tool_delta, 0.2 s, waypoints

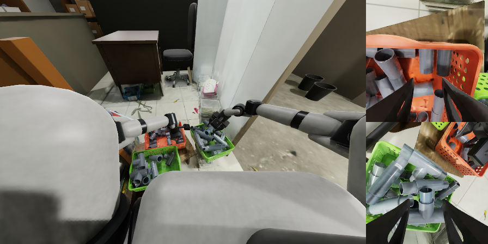R 188 492 422, -42 91 0, -68 -31 66, 50. L -41 621 431, 14 99 1, 23 -2 -97, 43. Base. Camera 700, 1 72 69, 100 -1 0

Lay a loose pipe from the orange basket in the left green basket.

R501500499500500500501 L500500500500500500501
